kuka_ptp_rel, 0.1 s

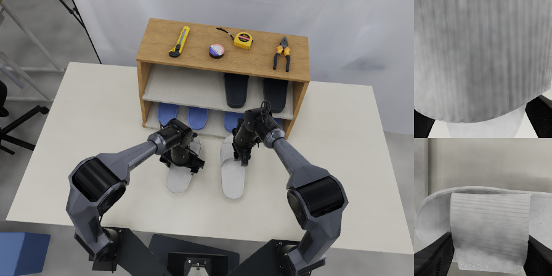R joints 18 111 -82 8 65 105, 330 -106 103, -2 11 -99, -100 -9 1, 60. L joints -39 112 -74 -5 66 -21, 261 86 62, -16 1 -99, -21 -98 2, 82. Camera 2 -4 893, 42 1 -91, 8 -100 3

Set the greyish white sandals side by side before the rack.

R: PTP_REL {A1 0.16, A2 0.75, A3 0.02, A4 0.37, A5 -0.42, A6 1.72}
R: GRIP(19.6)
L: PTP_REL {A1 -0.21, A2 0.79, A3 -0.09, A4 -0.18, A5 -0.53, A6 -1.84}
L: GRIP(42.4)
